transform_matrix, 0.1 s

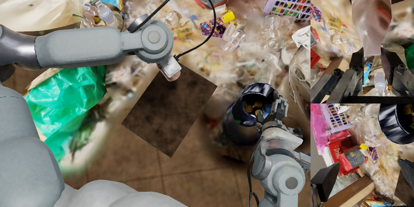R 502 -131 361, 78 19 -60, -62 5 -79, 84. L 490 254 354, 35 15 -92, -87 43 -26, 22. Camera 113 52 1189, 25 14 -96, 48 -88 0
right matrix: 0.119 -0.615 0.779 0.502 -0.981 0.050 0.190 -0.131 -0.156 -0.787 -0.597 0.361; gripper: 0.084
left matrix: -0.352 -0.866 0.355 0.490 -0.891 0.426 0.155 0.254 -0.285 -0.262 -0.922 0.354; gripper: 0.022

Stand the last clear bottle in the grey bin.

right matrix: 0.119 -0.615 0.780 0.502 -0.980 0.051 0.190 -0.131 -0.157 -0.787 -0.597 0.361
left matrix: -0.348 -0.851 0.392 0.493 -0.856 0.460 0.237 0.287 -0.382 -0.253 -0.889 0.372; gripper: 0.000
